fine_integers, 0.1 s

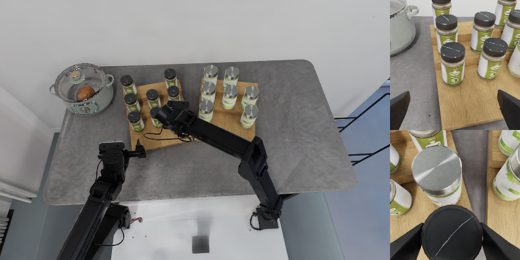R 377 49 150, 60 -2 -80, -9 -100 -4, 56. L 271 262 189, 89 -1 -45, -1 -100 1, 88. Camera -97 15 976, 46 -3 -89, -6 -100 0
37703,4944,15033,-29660,1505,-9838,5599,27097,26202,18854,26636,-30,16470,8773

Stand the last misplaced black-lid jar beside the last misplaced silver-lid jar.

38306,6141,14323,-30099,1936,-10304,1498,27097,26203,18852,26653,-17,16447,8820
